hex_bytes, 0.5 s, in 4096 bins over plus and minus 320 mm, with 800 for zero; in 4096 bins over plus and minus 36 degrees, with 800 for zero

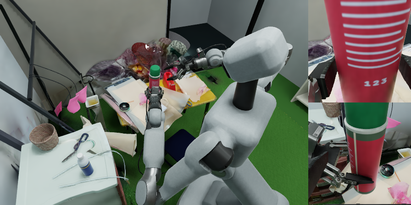R 67 703 894, -93 34 -12, -13 0 99, 100. L 0 806 896, -3 21 98, 100 0 3, 66. Camera 1135, 0 73 69, 100 0 0

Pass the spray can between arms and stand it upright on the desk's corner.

8097FB8C580080080000B8037FB801808801809BF2
